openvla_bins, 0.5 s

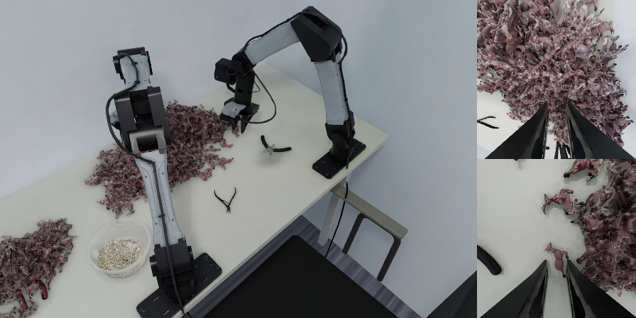R 1 -105 1173, -12 85 51, -90 -31 31, 29. L -261 -77 1039, 0 70 72, -34 -67 66, 28. Camera 787, 0 -69 -72

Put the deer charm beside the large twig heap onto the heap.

128 128 128 127 129 129 61 138 135 123 126 138 139 72
